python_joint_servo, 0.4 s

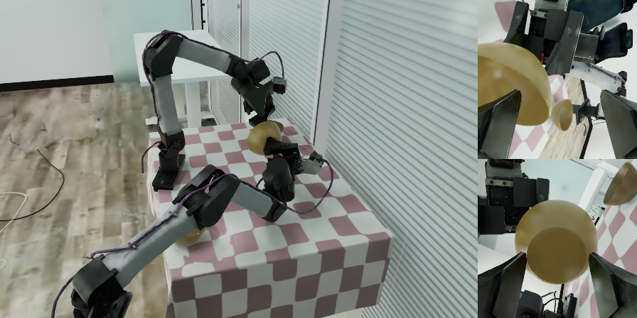R joints 48 166 123 64 -39 87, 347 279 138, 1 96 28, 30 27 -92, 68. L joints 33 85 60 -42 69 -4, 308 317 210, 63 -71 -32, -8 -47 88, 86. Camera 336 -804 725, -8 86 -50, 100 9 0
right.servo_j([0.838, 2.895, 2.155, 1.117, -0.680, 1.518])
right.gripper.move(0.068)
left.servo_j([0.572, 1.475, 1.047, -0.725, 1.213, -0.062])
left.gripper.move(0.086)

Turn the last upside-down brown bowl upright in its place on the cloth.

right.servo_j([0.839, 2.887, 2.159, 1.108, -0.681, 1.514])
right.gripper.move(0.029)
left.servo_j([0.561, 1.462, 1.025, -0.695, 1.212, -0.067])
left.gripper.move(0.087)
